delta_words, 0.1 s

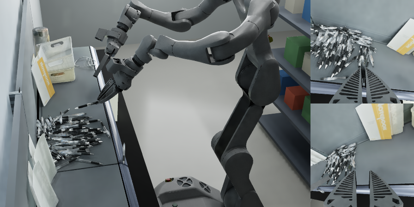R -278 935 1880, -47 68 -56, -20 54 82, 40. L -235 952 1665, -67 75 -1, -31 -26 92, 9. Base. Camera 1069, 0 50 86, 100 0 0

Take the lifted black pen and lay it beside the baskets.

R left 11 down 3 near 31 tipnear 4 ccw 1 tipright 2 close 1 L left 16 up 2 away 54 tipaway 9 cw 1 tipleft 5 close 6 B500500500
